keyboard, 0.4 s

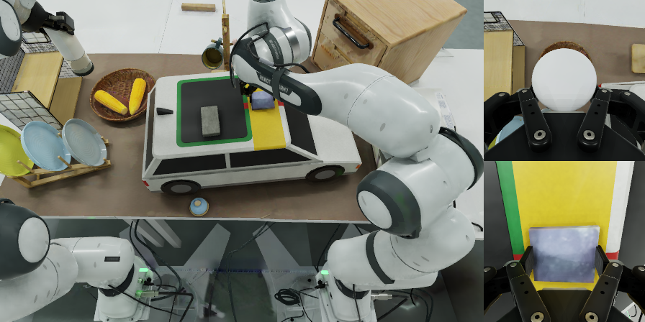R 53 730 621, 2 100 1, 100 -2 9, 70. L -508 530 695, -2 82 57, 100 0 4, 62. Camera 979, -1 88 48, 100 2 0

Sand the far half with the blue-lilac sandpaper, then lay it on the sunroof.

R> a5 w57 x40 L> x40
